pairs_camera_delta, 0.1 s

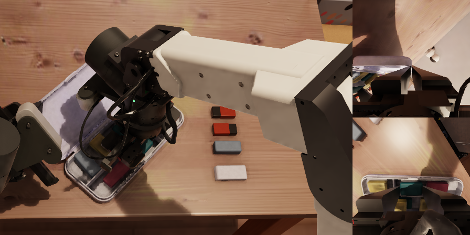R -57 45 734, -14 46 88, -59 67 -45, 43. L -205 -15 682, 16 -54 83, -50 -77 -40, 2. Camera 696, 15 -46 -88

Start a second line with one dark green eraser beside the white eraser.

R: position x=+4 y=-12 z=-21 rotation rx=+0.4 ry=-0.2 rz=+0.2 grip=-8 | L: position x=+0 y=+0 z=+0 rotation rx=+0.1 ry=+0.0 rz=+0.0 grip=-2
